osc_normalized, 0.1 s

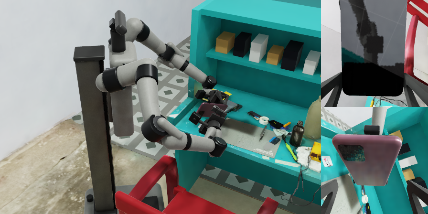R 419 -132 259, 13 99 -9, 44 2 90, 89. L 489 -39 216, 2 -100 0, -44 0 -90, 78. Base. Camera 27 -1476 1248, 10 82 -56, 99 -12 0

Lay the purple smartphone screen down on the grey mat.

[-0.012, 0.028, -0.007, 0.029, 0.005, 0.047, -1.00, 0.002, -0.001, 0.003, 0.000, 0.000, 0.000, 0.16, 0.000, 0.000, 0.000]
